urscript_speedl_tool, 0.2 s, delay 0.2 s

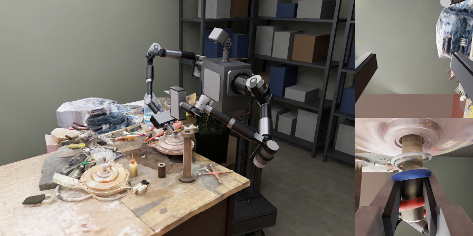R -15 754 1796, 61 53 -59, 70 0 71, 14. L -57 468 1591, -50 2 86, 3 100 -1, 57. Camera 866, 0 34 94, 100 0 0

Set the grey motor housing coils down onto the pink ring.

speedl(in_tool([-0.007, -0.001, -0.005, 0.00, -0.05, -0.04]), a=5) # right
rq_move(112) # right
speedl(in_tool([0.000, 0.000, 0.000, 0.00, 0.00, 0.00]), a=5) # left
rq_move(82) # left
